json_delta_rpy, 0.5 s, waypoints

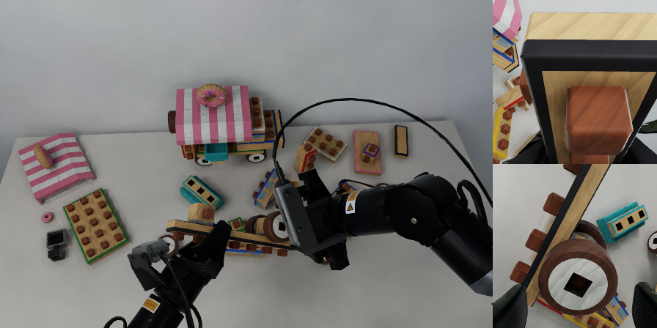R 245 -68 255, 27 52 -81, 84 29 46, 61. L 243 50 249, 84 -54 -4, -28 -50 82, 31. Camera 14 15 800, 54 -3 -84, -5 -100 0

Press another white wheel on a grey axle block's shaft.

{"right": {"position": {"x": -2.1, "y": -2.0, "z": 3.1}, "rotation": {"roll": -0.1, "pitch": 0.0, "yaw": 0.1}}, "left": {"position": {"x": 16.4, "y": -6.8, "z": -23.1}, "rotation": {"roll": -9.7, "pitch": 16.4, "yaw": 2.0}, "grip": 0.00}}
